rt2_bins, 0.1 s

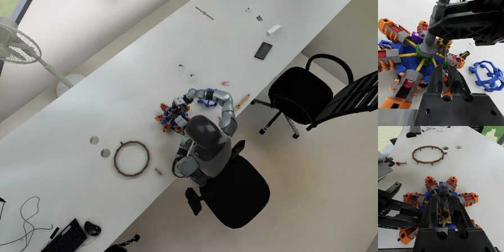R 325 -31 128, 15 85 -50, 99 -17 0, 17. L 272 -56 91, 82 -33 -47, -15 -91 39, 9. Camera -76 196 1235, 23 -20 -95, -68 -74 -1

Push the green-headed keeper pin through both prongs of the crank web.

0 128 128 128 128 128 128 255 129 128 128 128 128 128 255
